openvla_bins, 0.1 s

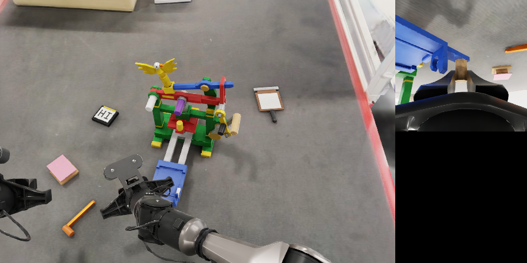R -154 131 767, -36 -4 93, -84 44 -30, 16. L -331 102 612, -1 -12 99, -100 1 -1, 31. Camera 795, 0 -56 -83

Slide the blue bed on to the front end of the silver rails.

129 126 128 128 128 128 0 128 128 128 128 128 128 92
